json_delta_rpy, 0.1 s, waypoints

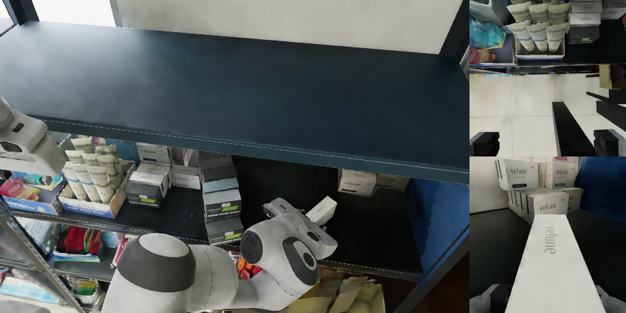R 502 -225 26, 68 -53 -51, -61 -79 0, 53. L 305 388 311, 2 -1 -100, 0 -100 1, 77. Camera -72 -110 837, 69 12 -71, 18 -98 0

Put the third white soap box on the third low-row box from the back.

{"right": {"position": {"x": 6.7, "y": -0.7, "z": 7.4}, "rotation": {"roll": -2.2, "pitch": -2.6, "yaw": -0.1}, "grip": 0.71}}
